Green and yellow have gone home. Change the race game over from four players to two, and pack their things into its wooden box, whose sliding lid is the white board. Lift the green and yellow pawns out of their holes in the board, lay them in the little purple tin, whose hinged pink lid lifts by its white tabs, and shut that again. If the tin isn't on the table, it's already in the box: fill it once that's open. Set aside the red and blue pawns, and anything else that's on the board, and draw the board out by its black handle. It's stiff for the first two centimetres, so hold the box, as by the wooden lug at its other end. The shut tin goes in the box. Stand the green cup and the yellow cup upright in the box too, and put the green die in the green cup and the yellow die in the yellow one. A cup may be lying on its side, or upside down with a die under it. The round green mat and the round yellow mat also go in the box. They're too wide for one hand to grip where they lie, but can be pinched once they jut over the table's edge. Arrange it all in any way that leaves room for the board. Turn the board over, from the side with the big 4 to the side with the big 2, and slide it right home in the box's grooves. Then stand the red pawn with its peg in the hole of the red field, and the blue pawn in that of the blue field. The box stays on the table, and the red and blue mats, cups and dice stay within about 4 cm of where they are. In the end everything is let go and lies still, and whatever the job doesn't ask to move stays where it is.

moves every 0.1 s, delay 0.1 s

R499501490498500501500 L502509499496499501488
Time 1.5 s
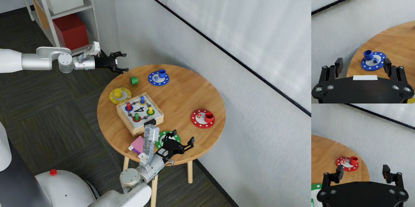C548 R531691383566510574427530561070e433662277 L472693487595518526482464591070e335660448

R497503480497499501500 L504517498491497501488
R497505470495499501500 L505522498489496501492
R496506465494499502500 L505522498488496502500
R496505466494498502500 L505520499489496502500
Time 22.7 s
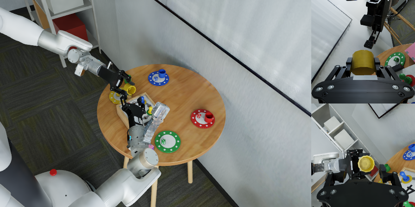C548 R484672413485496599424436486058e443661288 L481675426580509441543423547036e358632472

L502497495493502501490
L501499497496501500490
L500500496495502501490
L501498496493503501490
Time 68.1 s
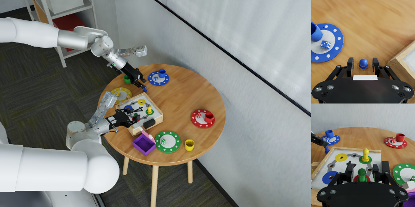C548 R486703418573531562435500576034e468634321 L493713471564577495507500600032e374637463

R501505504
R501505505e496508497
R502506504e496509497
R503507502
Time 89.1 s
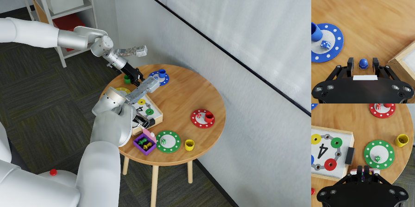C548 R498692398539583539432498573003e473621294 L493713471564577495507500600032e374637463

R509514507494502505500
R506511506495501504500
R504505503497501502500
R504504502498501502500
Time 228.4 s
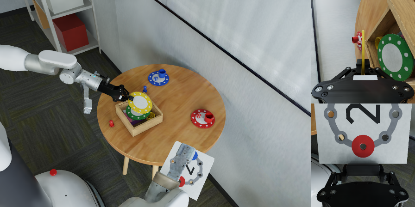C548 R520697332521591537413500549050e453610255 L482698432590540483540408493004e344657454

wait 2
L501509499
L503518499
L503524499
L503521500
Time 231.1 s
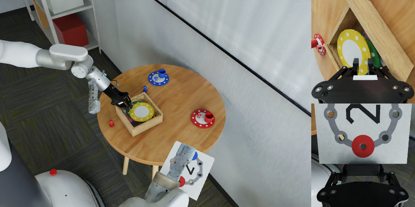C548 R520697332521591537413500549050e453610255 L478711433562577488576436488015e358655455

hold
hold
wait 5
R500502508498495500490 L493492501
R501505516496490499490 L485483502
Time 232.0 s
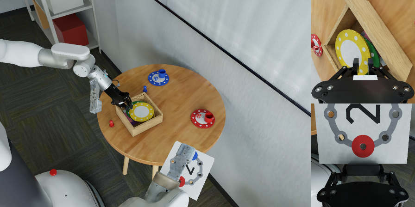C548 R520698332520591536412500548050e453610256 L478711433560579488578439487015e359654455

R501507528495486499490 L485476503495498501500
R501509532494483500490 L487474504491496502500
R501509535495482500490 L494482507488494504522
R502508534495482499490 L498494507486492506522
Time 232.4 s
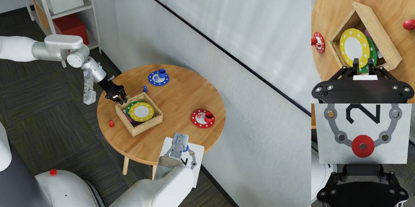C548 R520701341513594532404504528050e460614264 L472703433558580483580441496018e355652458

R501508534495482500490 L502499509485491507515
R501508534495482500490 L503498508485491507500
R502509533495482500490 L503499509486491508500
R502509533496481500490 L502500509486491509500e512492505
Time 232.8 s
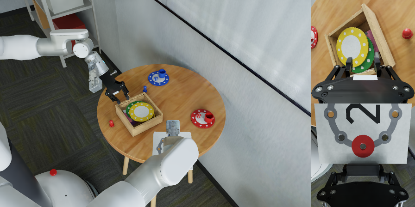C548 R520705354505596528400505502050e469616278 L472702436551581472586452518037e358652458

R503509533496481501490 L503501511486491509500e513489507
R503509533496482501490 L502503514488492509500
R503508533497482501490 L502506515488492510500
R502508530497482501490 L504506515488492510500
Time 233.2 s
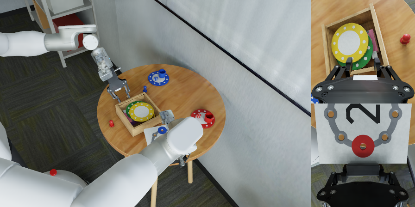C548 R520710367496597523404503474050e474617295 L472703439544581461588470536037e363649459

R502505519498489500490 L504503512492494506500e511489506
R501503514499493500490 L503505513493495505500e511486507
R502503511499493500490 L501509517494495507500
R501503512499493500490 L502509517494495507500
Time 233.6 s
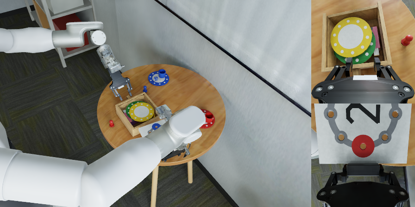C548 R521712375492598520409501458050e475618308 L473706444539580454587484546037e369646459

R500502509499496501490 L503505509495497504500
R500501504 L502504508496497503500
L501504508497497503500e508488505
L502503508497498502500e508487506
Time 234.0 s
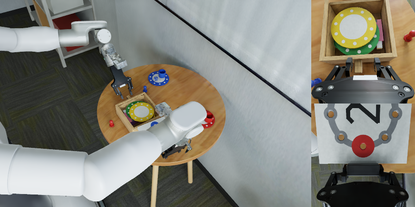C548 R521712378491598518411500454050e475619313 L474708448536579450586494551037e375643459

L500505511499499503500
L500505508498498503500
L502503505498498502500
Re501494501 L501502504
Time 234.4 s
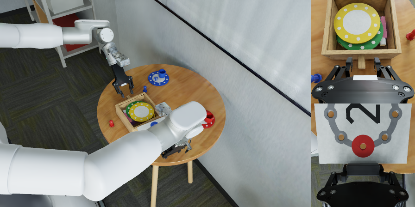C548 R521712378490598518411500454050e475619313 L474710451534579449585498553037e378640459

Re501494501
R503499500 Le502494503
R502499501 Le502494503
L499501504
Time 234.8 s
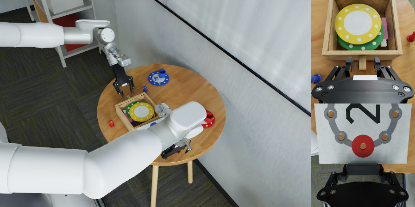C548 R521713377490598518411500454050e475618314 L475710451534579448584499554037e380639459

hold
hold
hold
hold
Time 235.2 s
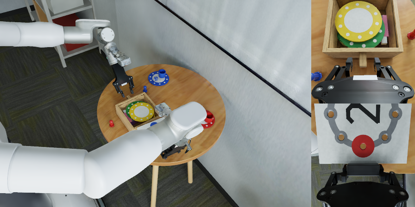C548 R521713377490598518411500454050e475618314 L475710452534579449584499554037e380638459

hold
hold
hold
L501506498
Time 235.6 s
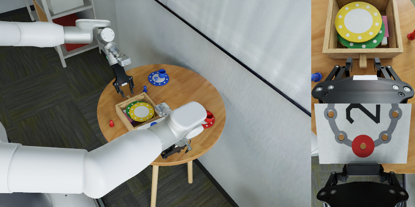C548 R521713377490598518411500454050e475618314 L475710451534579449584499554037e380638459

L502511496
L502512493
L501508495
L500507496
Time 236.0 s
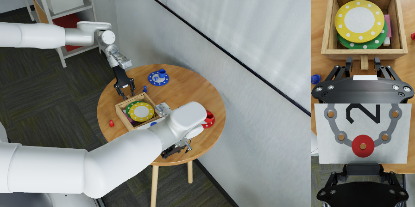C548 R521713377490598518411500454050e475618314 L476713451534579449584499554037e381639458

L500508496
L500509496e506496499
L500509496e507495499
L500508498
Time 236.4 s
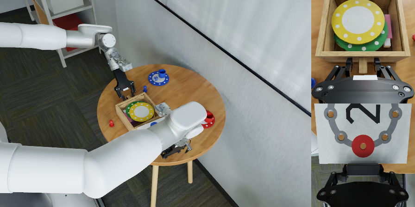C548 R521713377490598518411500454050e475618314 L476716449534578448584499554037e382639457

L501505497
L501503497499500501462
L500502498499500501462
L501500498500500500475
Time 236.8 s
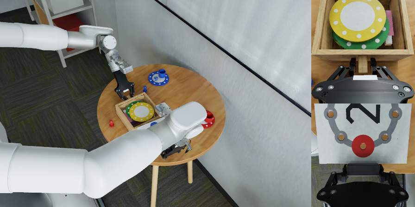C548 R521713377490598518411500454050e475618314 L476718449534579449584500554019e384638457

L501499498500500500487
L500500498500500500487
L500500498500500500486
hold
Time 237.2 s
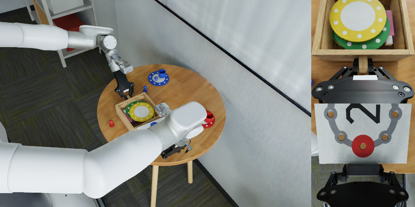C548 R521713377490598518411500454050e475618314 L476718449533579449584500555014e384638457

hold
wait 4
R498501503
R497502505500499499490
R496504506
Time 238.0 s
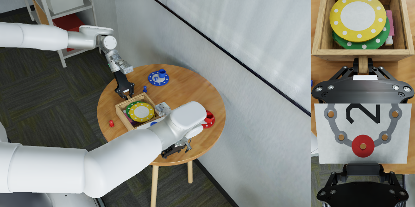C548 R521713378491598518411500454050e475618314 L476718449534579449584500555014e384638457

R496504505
R496504504
R496505501498500499490
R495506499496500498490
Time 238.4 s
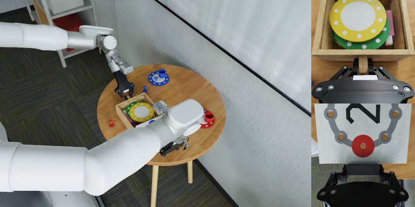C548 R520714380492598518412501453050e475618315 L476718449534579449584500555014e384638457

R493504498497499499490
R493502497
R494501495
R498501497499499500490e501494500
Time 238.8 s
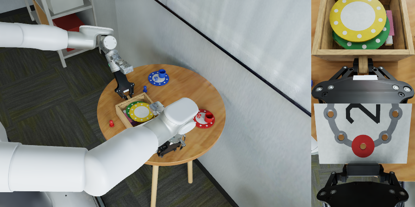C548 R517715380492599515412501453050e475618315 L476718449534579449584500555014e384638457

R500501500499497500490e500495507
R503500503499495500490
R503501504500495500490
R502501503500496500490
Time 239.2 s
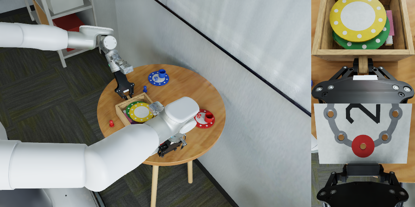C548 R518715381492599515414501449050e475617317 L476718449533579449584500554014e384638457

R499502504
R497502506500498501490
R497502506
R496501507
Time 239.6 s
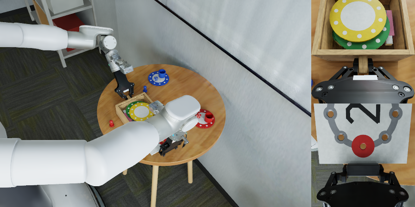C548 R519715382492599515416501446050e474617320 L476718449534579449584500555014e384638457

R495501508
R494501508
R494501507
R495501506501500501490
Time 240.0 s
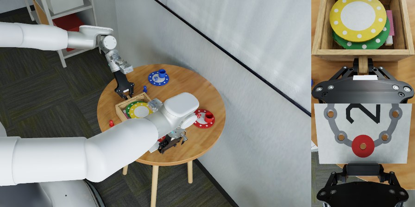C548 R518715385491599515416501445050e474617322 L476718449534579449584500555014e384638457

R494502507
R494502508e499497507
R495501508e499497507
R498500504
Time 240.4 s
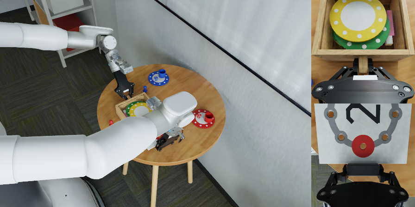C548 R516715388490598516416501446050e473617323 L476718449534579449584500555014e384638457

R497500504
R496500506500500501490
R495500506
R497500504
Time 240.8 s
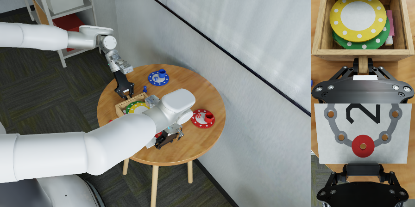C548 R515715390490598515416500445050e473617325 L476718449533579449584500555014e384638457

R498501502
R498501501
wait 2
R494501508
R489501516
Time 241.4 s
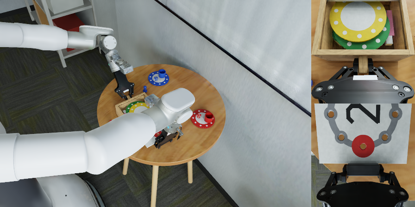C548 R514715391490598516416500445050e473617326 L476718449534579449584500555014e384638457

R484501523
R482501525
R482501525
R483501524501500501490
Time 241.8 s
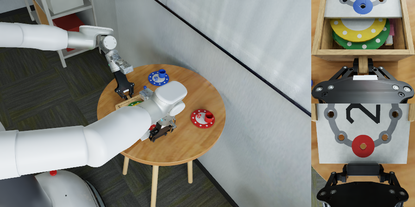C548 R509715400490598516416500445050e471618331 L476718449534579449584500555014e384638457

R490501515
R492501512
R492500512 Le503494502
R492500512 Le503494503
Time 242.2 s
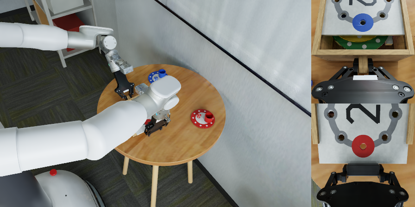C548 R504715406489598517416500446050e469619335 L477718448534579448584500555014e384638457

R493500509 L499501503
R495500508 L500501501
R495500508 L501500499
R495501506
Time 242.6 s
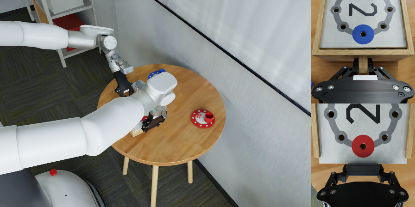C548 R502715410489598517416500446050e468619338 L477718449533579449584500554014e384637457

R495500507 L501500497
R494500508 L502500496
R493500509 L503500495
R495501506 L503500495
